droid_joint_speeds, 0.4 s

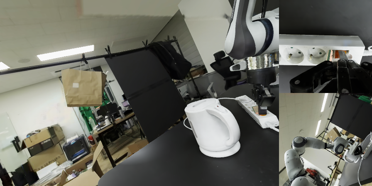R joints -4 31 3 -128 42 167 -80, 568 -28 48, 21 16 -97, -61 80 0, 0. Camera 312 515 318, 93 -38 -1, -35 -84 -42

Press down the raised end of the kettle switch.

[0.59, -0.57, -0.48, -0.25, -0.45, -0.20, 1.15, 1.00]
